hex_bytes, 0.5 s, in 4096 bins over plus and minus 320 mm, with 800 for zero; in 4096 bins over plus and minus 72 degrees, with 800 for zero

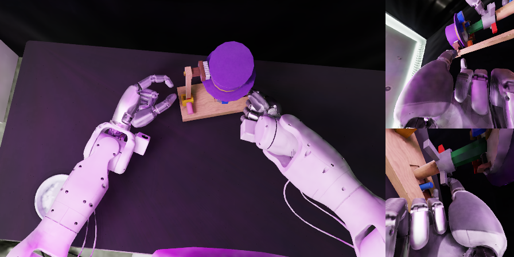R 132 873 350, -73 21 65, -37 -92 -11, 35, tips -49 -73 200, -45 -117 200, -24 -78 97, -4 -79 90, 16 -86 80. L -51 764 299, 97 -8 23, -21 17 96, 21, tips -42 85 193, -41 113 193, -24 82 99, -5 83 92, 16 87 82. Camera 953, 0 97 26, 100 0 0

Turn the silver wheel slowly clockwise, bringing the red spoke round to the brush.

8358067C78008008009BB800800800800800800800800800800800800800800800800800800800800800C3F800800800800800800800800800800800800800800800
